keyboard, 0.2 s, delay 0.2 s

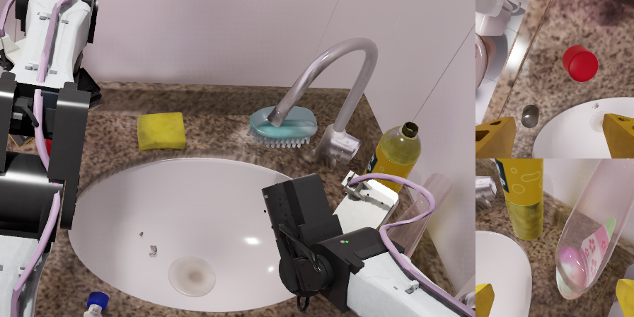R 346 720 566, 60 47 64, 77 -14 -62, 89. L -75 746 705, -4 99 16, 73 -9 68, 62. Camera 856, 18 72 67, 97 -25 0

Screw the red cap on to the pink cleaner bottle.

R> d4 f6 s3 i2 e1 l1 x1 L> d1 f10 w6 k1 q1 l1 x1
